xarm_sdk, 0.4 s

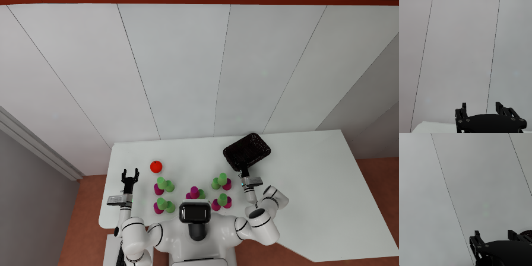R 450 -271 205, 99 10 9, 12 -94 -33, 62. L 391 378 225, 100 -3 4, -4 -99 13, 62. Camera -153 -14 1431, 54 -2 -84, -6 -100 -2
right.set_servo_cartesian([450.4, -270.7, 205.4, -74.0, -70.2, -99.5])
right.set_gripper_position(850)
left.set_servo_cartesian([390.6, 377.8, 225.3, 72.6, -82.0, 105.3])
left.set_gripper_position(850)

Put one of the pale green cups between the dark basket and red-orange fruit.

right.set_servo_cartesian([447.8, -230.1, 203.4, -136.5, -76.6, -35.9])
left.set_servo_cartesian([397.0, 358.1, 218.0, 168.5, -79.1, 3.6])
